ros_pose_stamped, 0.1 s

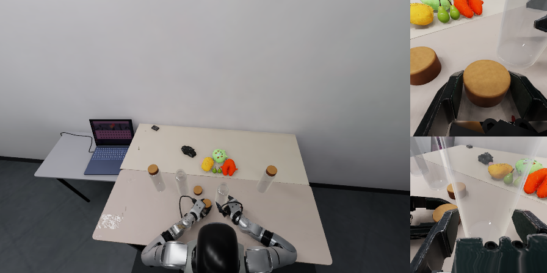R 278 -35 68, 74 60 -29, 63 -78 -1, 63. L 271 43 18, 74 -57 -35, -61 -79 -1, 48. Camera -86 37 1017, 64 3 -77, 6 -100 0
right_pose: {position: {x: 0.2781, y: -0.0354, z: 0.0681}, orientation: {x: -0.759, y: -0.264, z: -0.560, w: 0.200}}
right_gripper: {position: 0.0626}
left_pose: {position: {x: 0.2713, y: 0.0430, z: 0.0183}, orientation: {x: 0.776, y: -0.267, z: 0.542, w: 0.181}}
left_gripper: {position: 0.0480}

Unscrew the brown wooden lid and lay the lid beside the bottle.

right_pose: {position: {x: 0.2779, y: -0.0351, z: 0.0682}, orientation: {x: -0.759, y: -0.264, z: -0.560, w: 0.200}}
right_gripper: {position: 0.0215}
left_pose: {position: {x: 0.2697, y: 0.0413, z: 0.0175}, orientation: {x: 0.776, y: -0.268, z: 0.540, w: 0.185}}
left_gripper: {position: 0.0047}
